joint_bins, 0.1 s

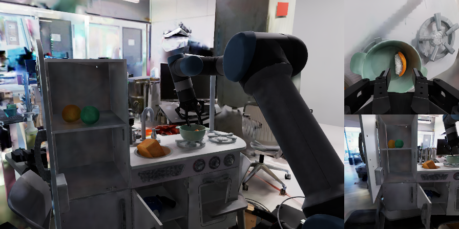R joints -201 -46 51 -89 -106 20, 736 -213 373, -18 -22 -96, -62 -73 29, 38. Camera -11 604 642, 72 -66 -21, -68 -74 0

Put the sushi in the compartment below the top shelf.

128 128 131 125 128 128 114
